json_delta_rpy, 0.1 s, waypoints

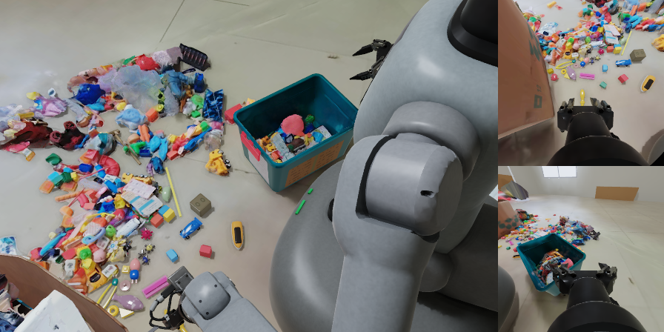R 305 -465 244, 76 30 -58, 38 -92 2, 97. L 321 358 91, 40 3 -91, -16 -98 -10, 50. Camera -22 559 1202, 32 -48 -82, -83 -56 0

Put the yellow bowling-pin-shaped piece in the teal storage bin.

{"left": {"position": {"x": -0.9, "y": -0.4, "z": -1.0}, "rotation": {"roll": -0.1, "pitch": -0.4, "yaw": 0.1}}}
